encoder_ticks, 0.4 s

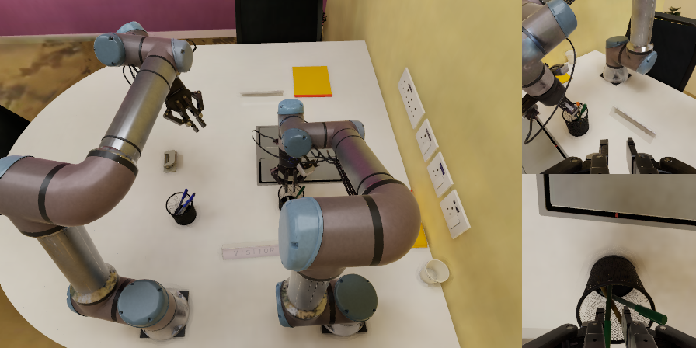R joints 92 -85 113 -97 -91 178, 378 -139 120, -37 -2 -93, 7 -100 -1, 20. L joints 78 -74 71 -55 -129 316, 466 144 362, -53 -53 -66, -70 71 0, 21. Camera -154 -45 1080, 53 1 -85, -2 -100 -2
3090,1084,3329,947,1014,4079,20,2934,1208,2860,1423,576,5640,21

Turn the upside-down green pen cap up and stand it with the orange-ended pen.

3090,1038,3250,1069,1014,4079,21,2934,1208,2860,1423,576,5640,21
